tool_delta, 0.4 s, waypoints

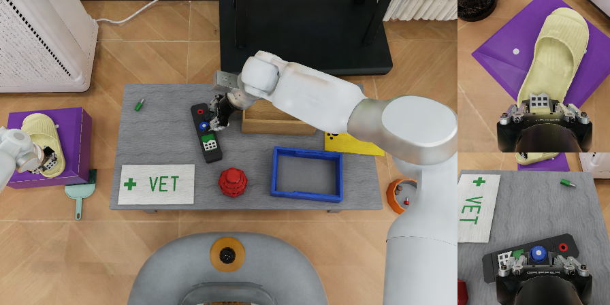R -71 878 407, -51 86 -1, -2 0 100, 35. L -604 1037 336, -23 96 18, 63 0 77, 35. Camera 1198, 0 94 34, 100 0 0

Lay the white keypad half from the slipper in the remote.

R496491455492501502501 L502505468496502509465
